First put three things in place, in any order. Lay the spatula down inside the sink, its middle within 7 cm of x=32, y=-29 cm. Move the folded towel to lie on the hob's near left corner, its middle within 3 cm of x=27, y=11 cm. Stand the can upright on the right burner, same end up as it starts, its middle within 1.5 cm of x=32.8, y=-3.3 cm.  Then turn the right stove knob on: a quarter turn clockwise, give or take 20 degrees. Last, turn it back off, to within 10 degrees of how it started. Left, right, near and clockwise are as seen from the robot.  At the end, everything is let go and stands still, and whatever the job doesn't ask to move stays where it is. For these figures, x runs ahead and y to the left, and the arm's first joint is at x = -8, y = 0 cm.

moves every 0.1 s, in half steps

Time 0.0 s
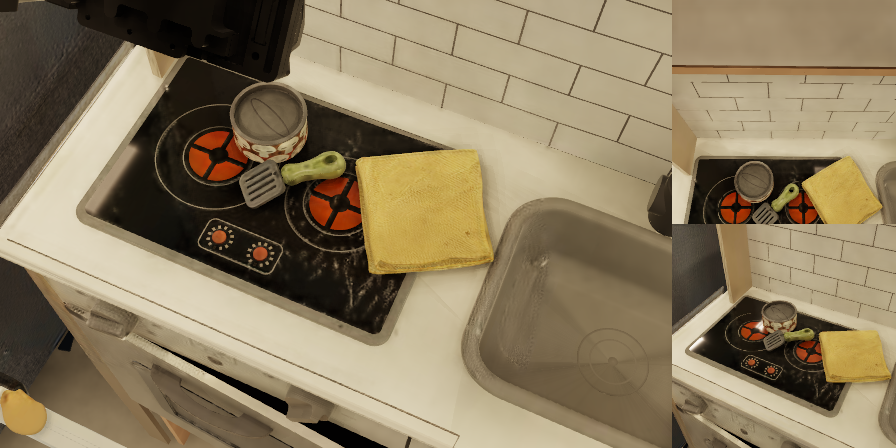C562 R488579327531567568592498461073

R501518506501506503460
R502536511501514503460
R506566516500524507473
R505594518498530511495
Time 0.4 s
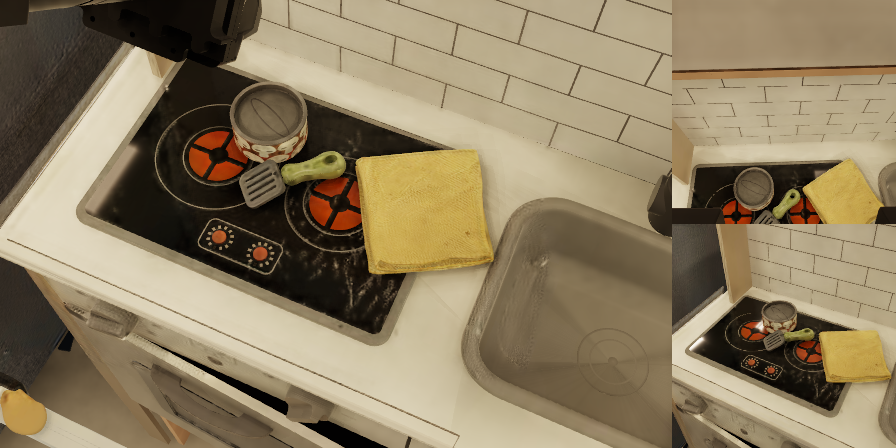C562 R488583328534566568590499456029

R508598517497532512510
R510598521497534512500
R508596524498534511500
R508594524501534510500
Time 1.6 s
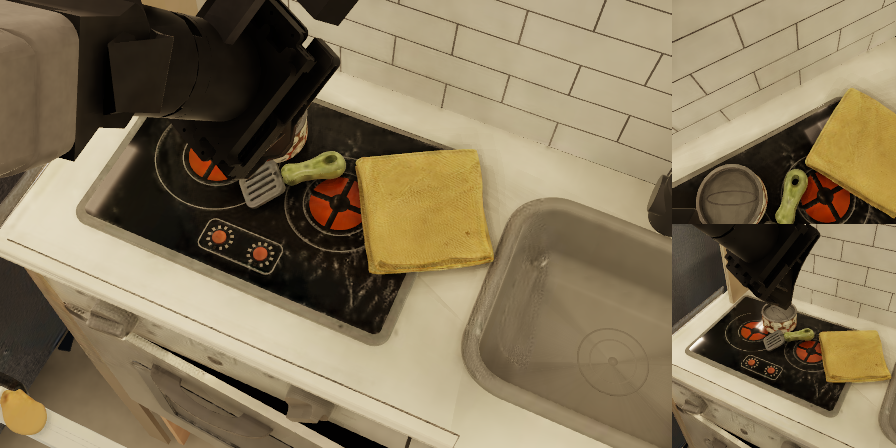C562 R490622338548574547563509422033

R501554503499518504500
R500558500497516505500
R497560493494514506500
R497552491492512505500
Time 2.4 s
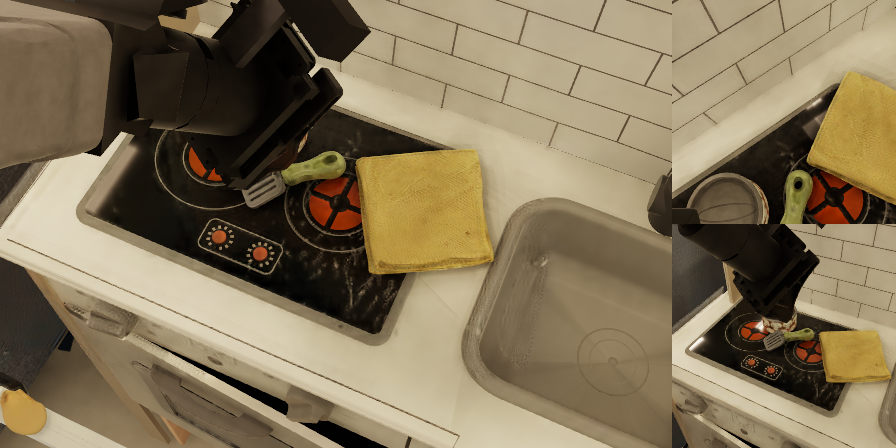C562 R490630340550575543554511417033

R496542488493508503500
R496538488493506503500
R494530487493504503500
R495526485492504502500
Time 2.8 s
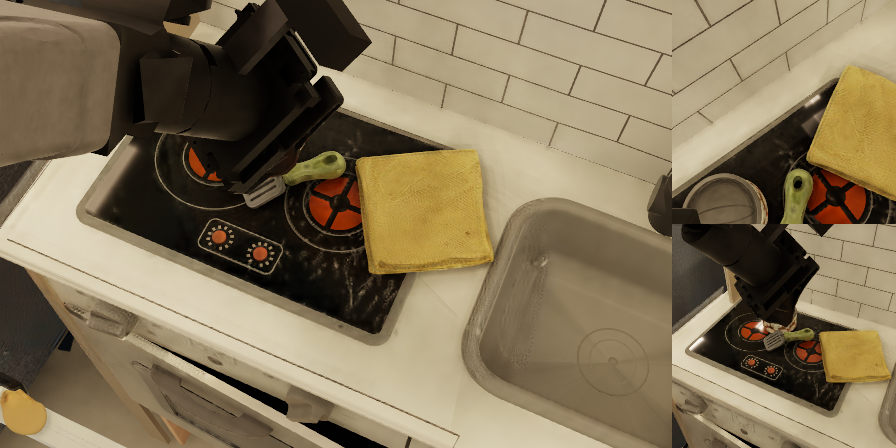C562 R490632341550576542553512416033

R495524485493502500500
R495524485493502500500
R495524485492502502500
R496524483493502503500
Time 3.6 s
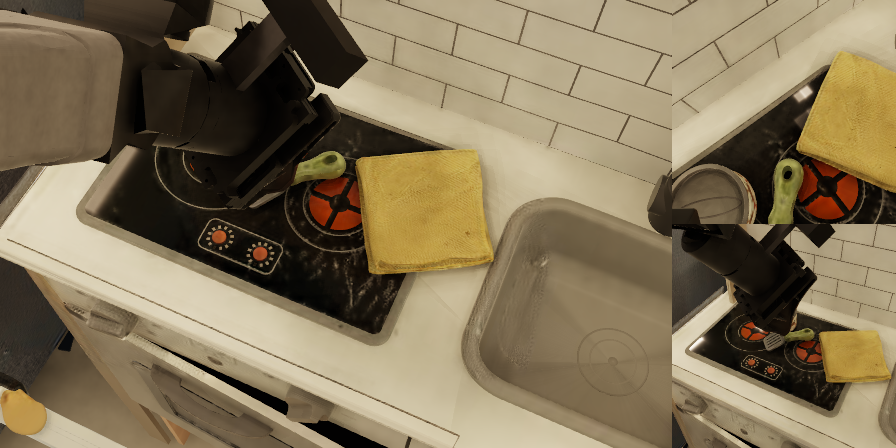C562 R489636339550577539551509415033

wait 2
R513506509
R527514517500496500500
R536522526
R542518534504494501500
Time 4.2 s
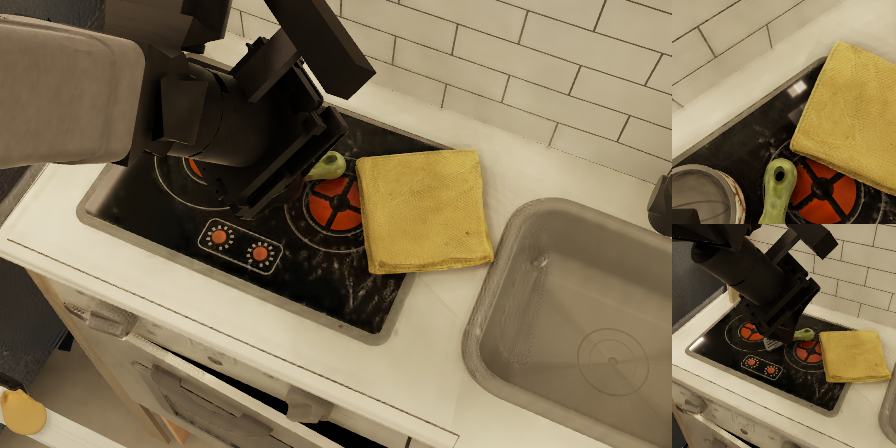C562 R491641338550579536551506414033

R535500537510494499500
R524494540510494499500
R515496536510494499500
R510496533509494501500
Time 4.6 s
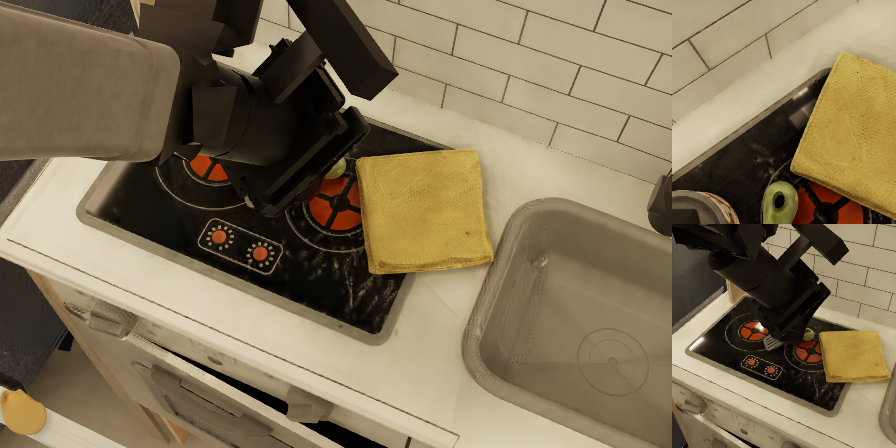C562 R494643341550578537552507415033

R509502527507496500500
R508502524507496500500
R507508522506496499500
R507510519
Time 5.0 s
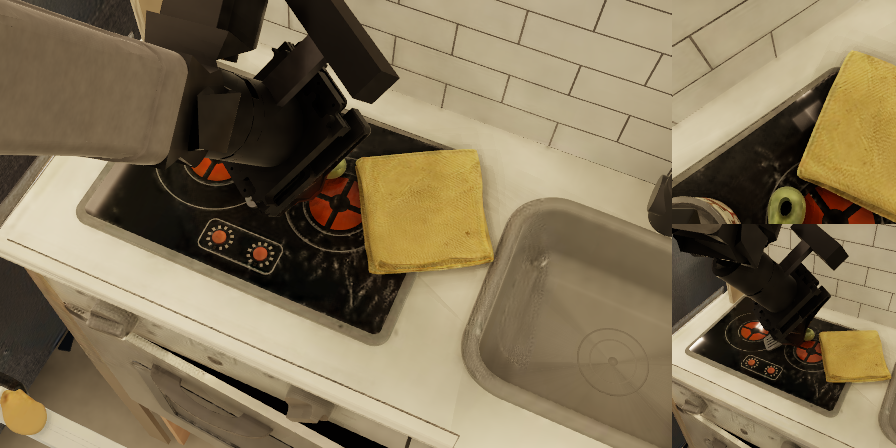C562 R495646342550578538552508415033

R506508516
R505508515
R504504512
R503502509
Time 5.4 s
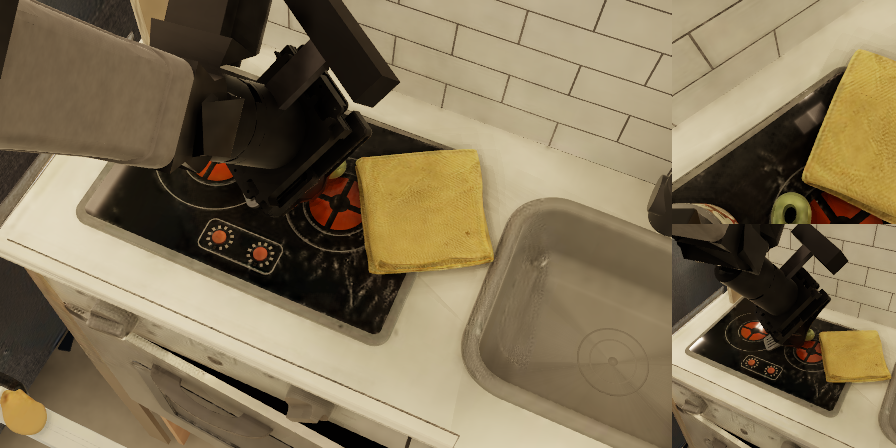C562 R495647343550577539552509415033

R503500507
R502500504
hold
hold
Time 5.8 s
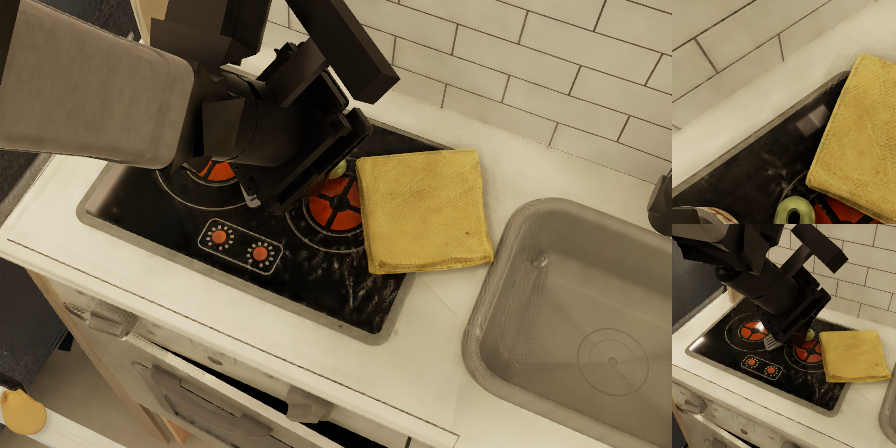C562 R495647344550577540553509416033

hold
hold
hold
hold
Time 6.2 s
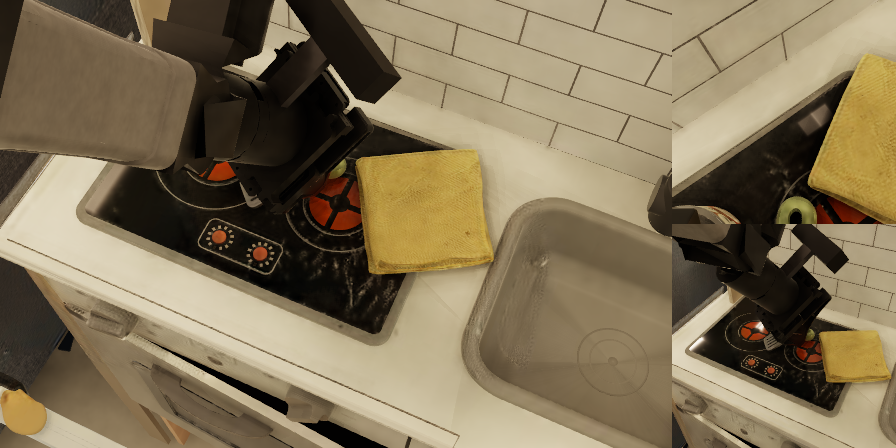C562 R495647344549577541554510416033

hold
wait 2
R500500500499500502493
R500500500499500502493
R500500500499500502487
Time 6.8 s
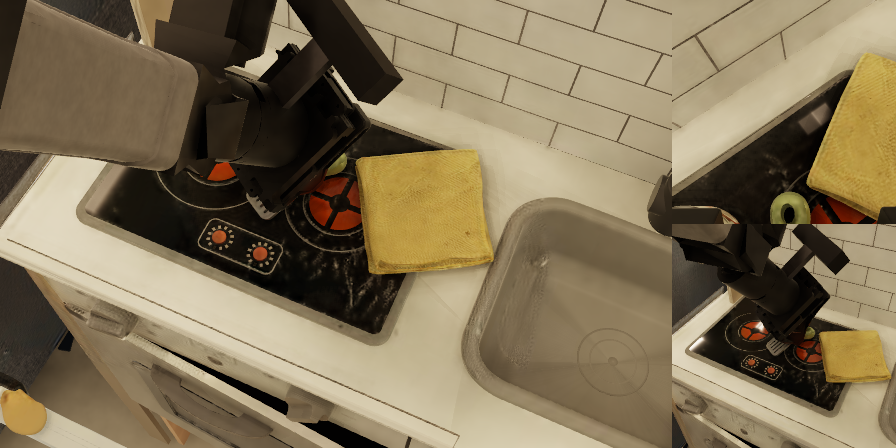C562 R495647344549577541554510416022

R500500500499500502487
R499498502500500500488
R500498500500500500490
R500498500500500500490
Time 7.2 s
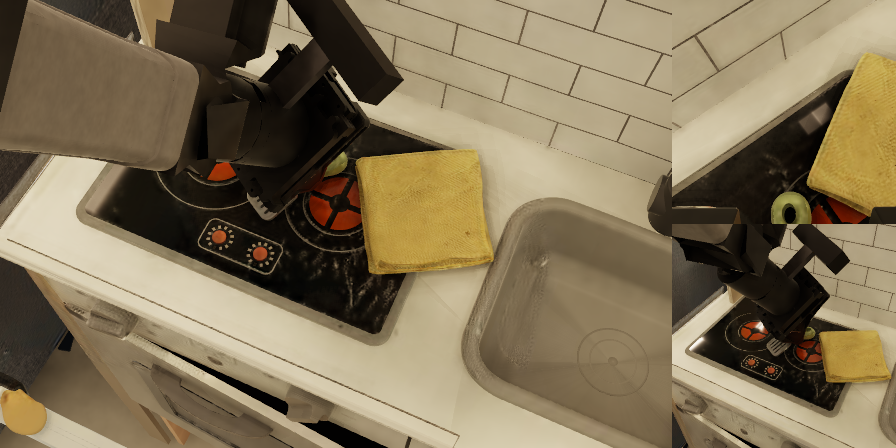C562 R495647344549577541554510416016

R500500500500500500494
R500500500500500500494
R493482493497502501494
R487464487
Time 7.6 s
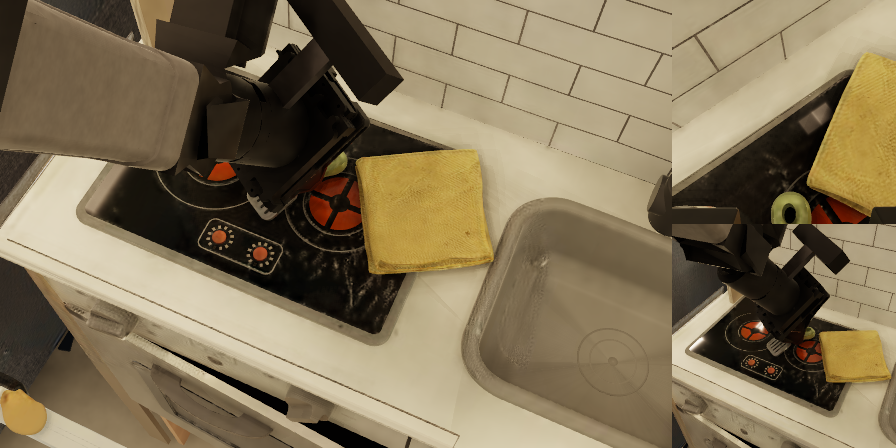C562 R495647344549578540554509416016

R482440484
R478418486
R488426497507502497490
R492448505507502497490
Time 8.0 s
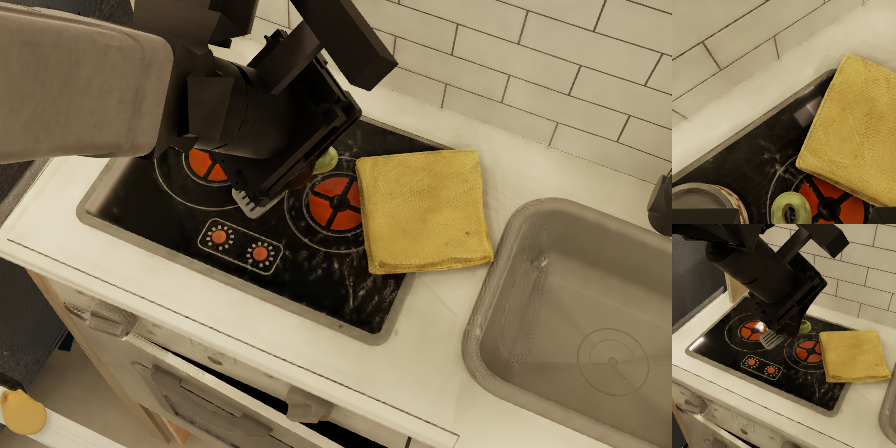C562 R493640341548579539554509416016

R497470508505502496490
R497482505
R499480509505502496490
R500478512507502497490
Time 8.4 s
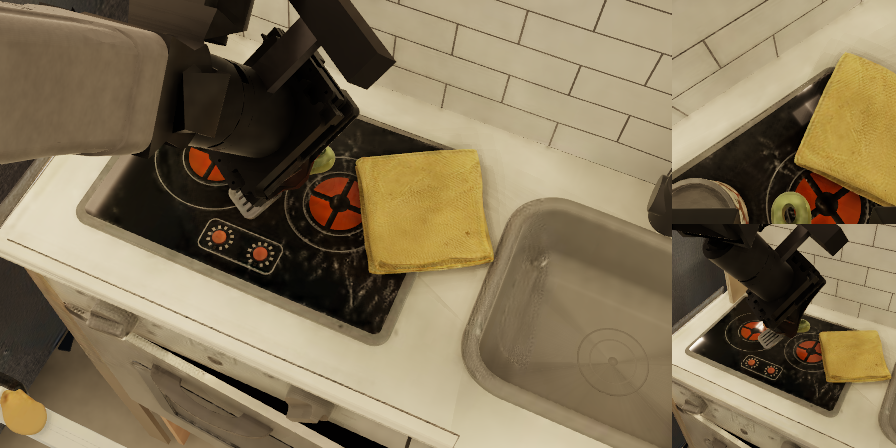C562 R493639340548579538553508416016

R502478511507502497490
R502478511507502497490
R503482509505502496490
R501490506
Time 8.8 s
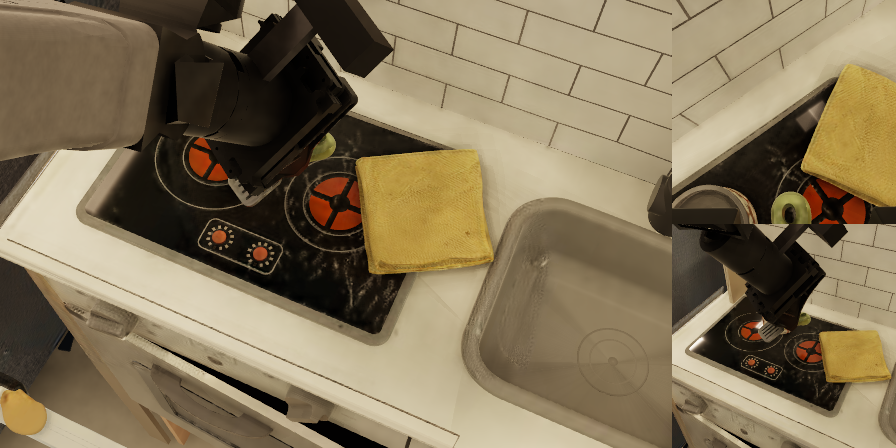C562 R493637341549578539553509416016

hold
R501504498
R499504497
hold
R499504497
R499504497
R499504497
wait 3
R519490489496492499490
R540476478494486498490
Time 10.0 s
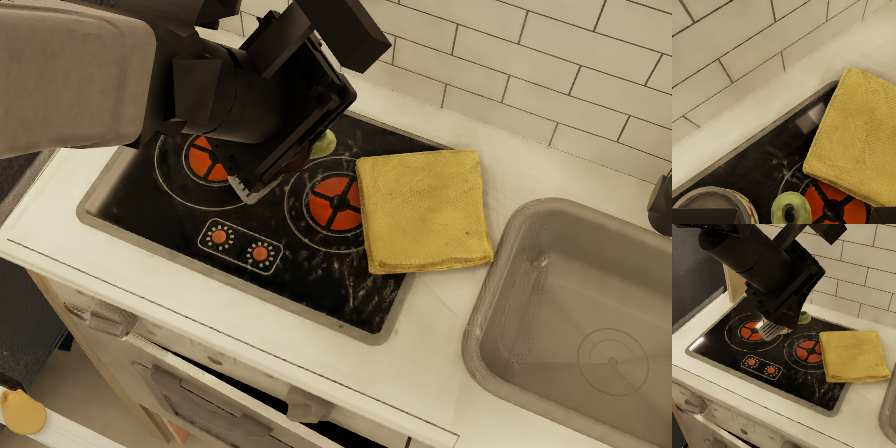C562 R493636341549578539554509416016

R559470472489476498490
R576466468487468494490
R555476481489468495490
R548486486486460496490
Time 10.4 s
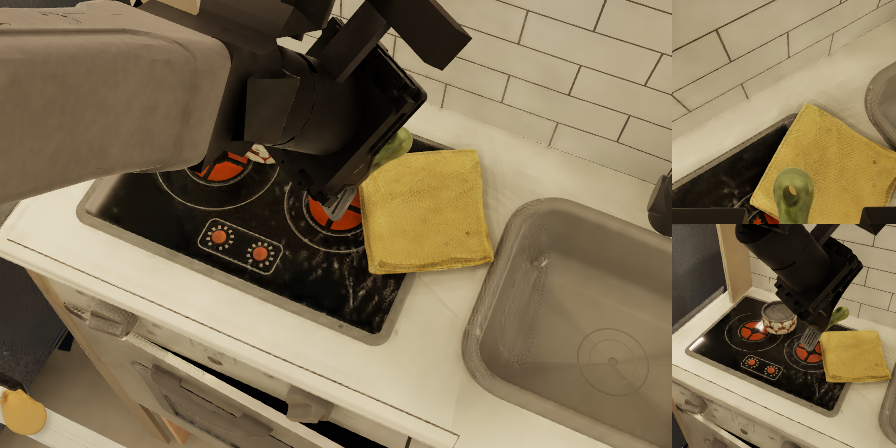C562 R505633336548578539560502420006

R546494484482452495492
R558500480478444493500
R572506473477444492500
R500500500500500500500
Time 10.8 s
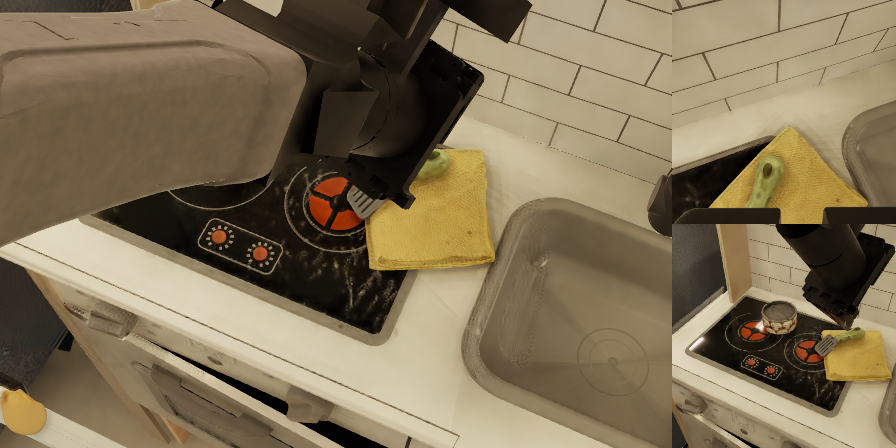C562 R516630332545579542573494432000

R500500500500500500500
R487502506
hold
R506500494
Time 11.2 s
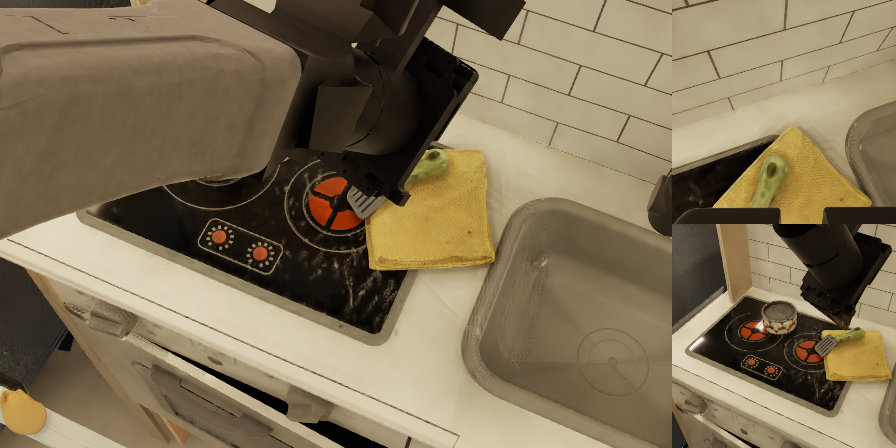C562 R514630333545579542573494432000

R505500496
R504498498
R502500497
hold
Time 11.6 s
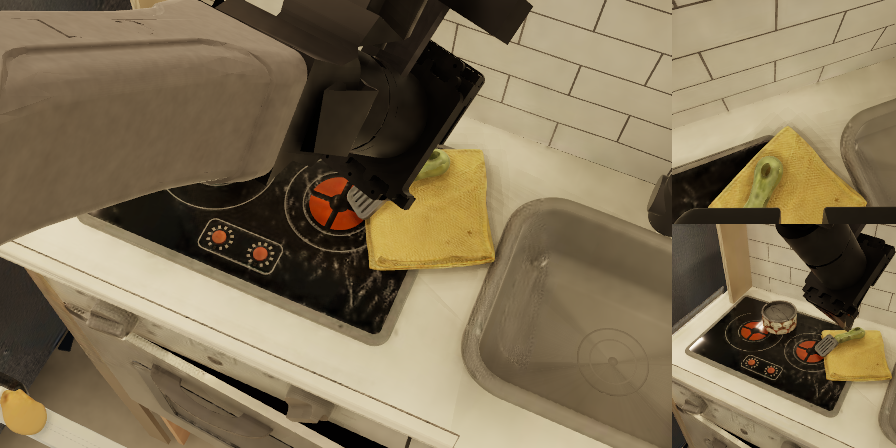C562 R515630333545579541573494431000

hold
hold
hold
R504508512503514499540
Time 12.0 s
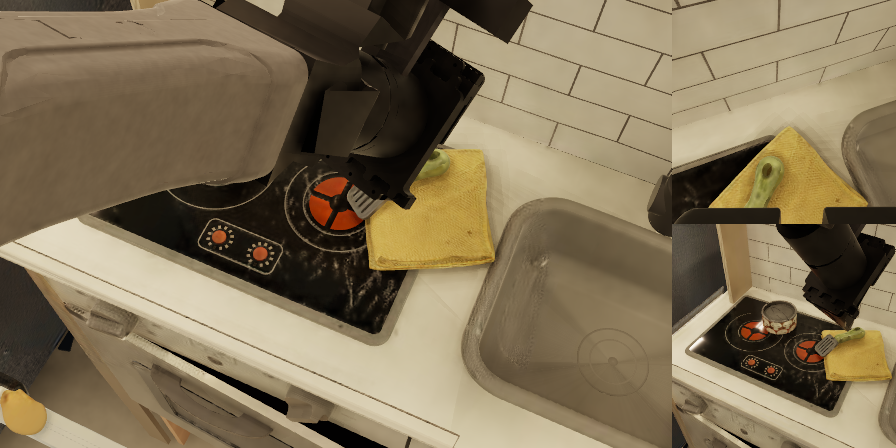C562 R514630333545579542573495432006

R508516524504528501540
R511526538506538502532
R516534549506546502510
R515538550506546502500
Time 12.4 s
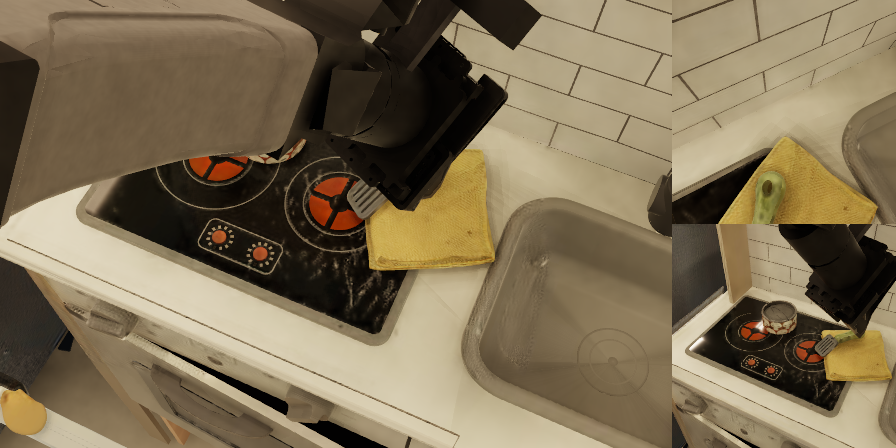C562 R516633337549579537562497422043

R514538545507546500500
R513538532506534499500
R510540521503522499500
R507540514501514498500
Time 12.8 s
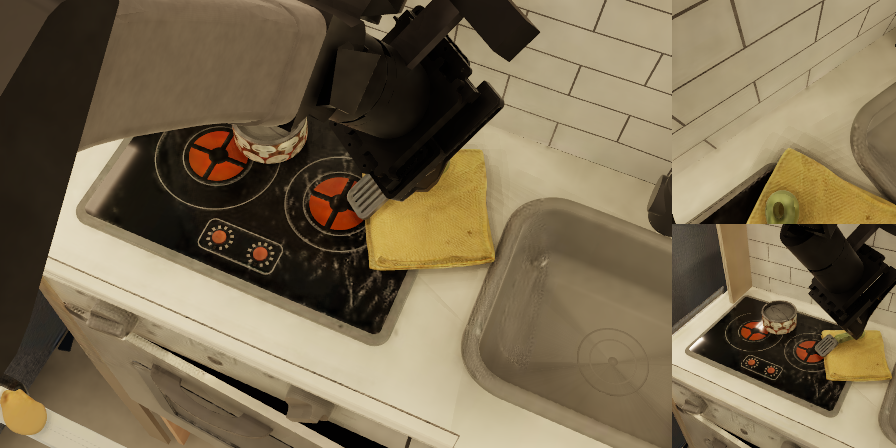C562 R517638341553579531551499414043

R509536515502510497500
R507530514502506497500
R506530513502504497500
R502534508
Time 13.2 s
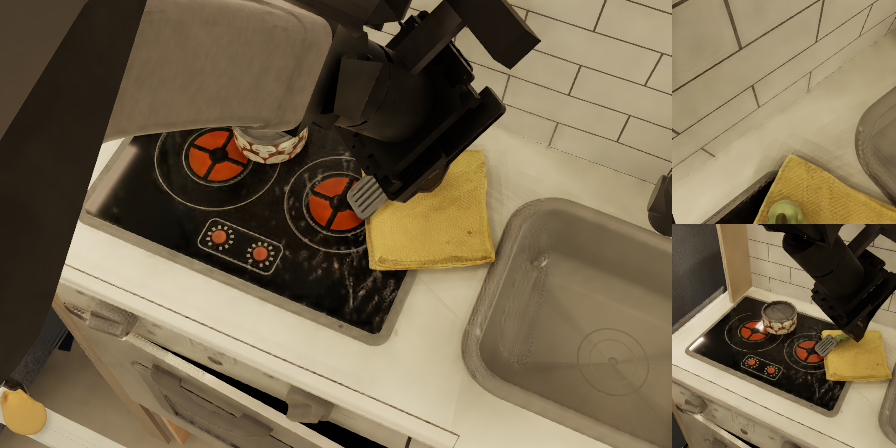C562 R518640342554578531550500413043

R499540504
R497542498496504499500
R495540497494504501500
R495532497494504501500
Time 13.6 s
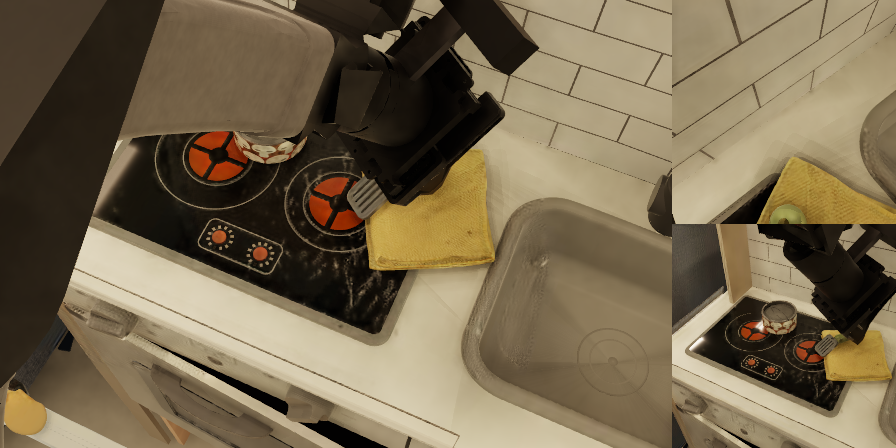C562 R518642342555577532550501413043

R497528498494504501500
R497526498496504499500
R497526498496504499500
R496522499
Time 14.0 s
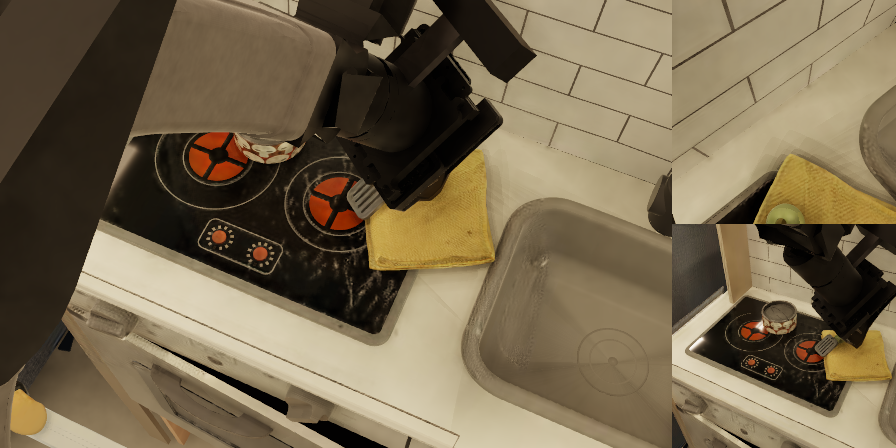C562 R518644342555578530549500413043

R497512501
hold
hold
hold
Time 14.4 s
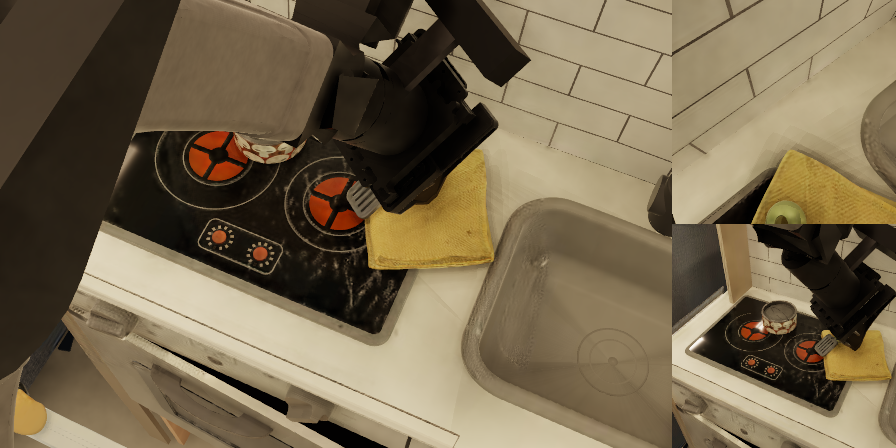C562 R517645342555578530548499412043

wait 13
R500500500500500500492
R500500500500500500492
R500500500499500502483
R498502499499500502483
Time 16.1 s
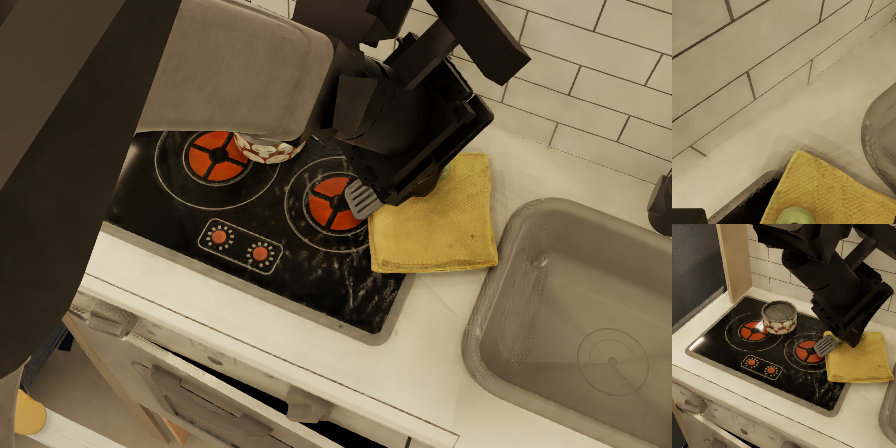C562 R518645342556577530548499412030

R498502499499500502483
R497502498499500502487
R497502498499500502492
R497502498499500502488
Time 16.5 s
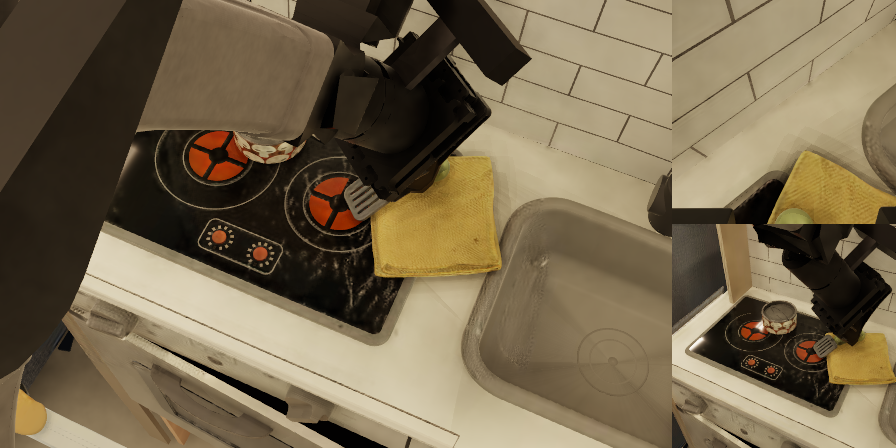C562 R518645343556577530548499412018

R497502498499500502492
R497502498499500502492
R490486493499500502492
R486470489
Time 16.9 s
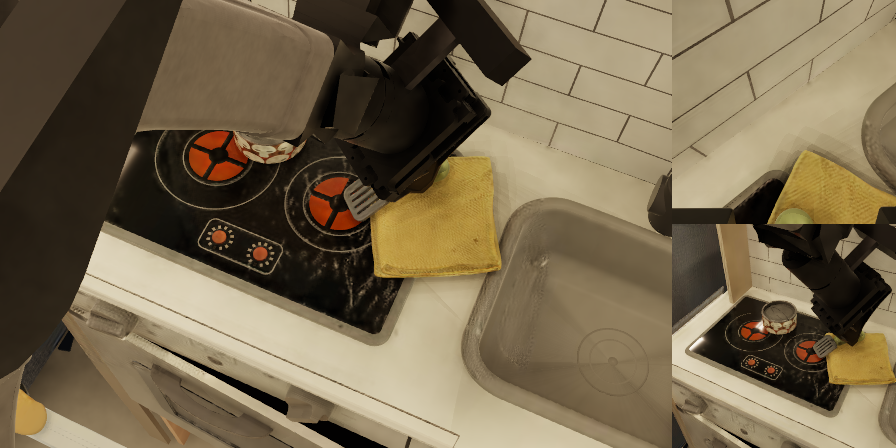C562 R518645342556578529548499412018

R480448487
R477428488
R484432495
R496444502508500495490
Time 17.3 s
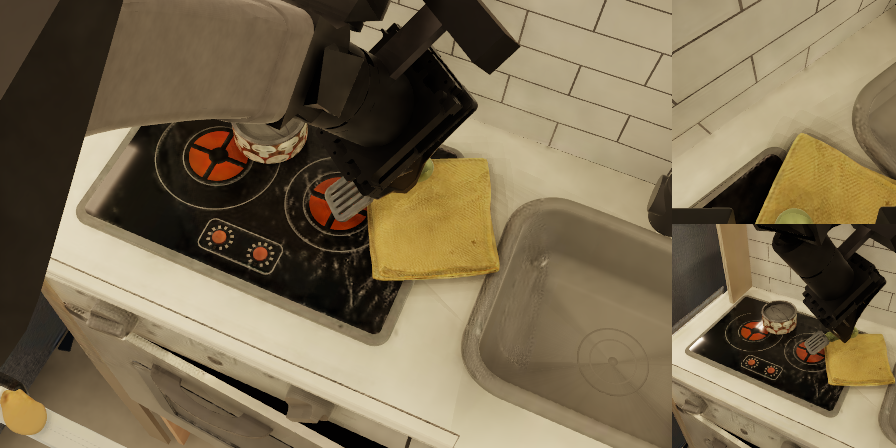C562 R514640340553580527549497413018

R504460505508502495490
R506468506508502495490
R507468507508502495490
R508468510509502494490
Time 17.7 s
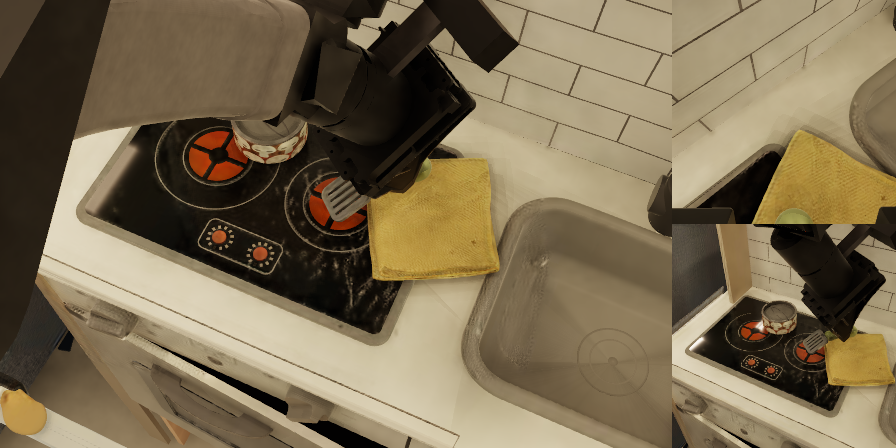C562 R513639339553580527549497413018

R508468510509502494490
R509474508508502495490
R506486506
R505498503
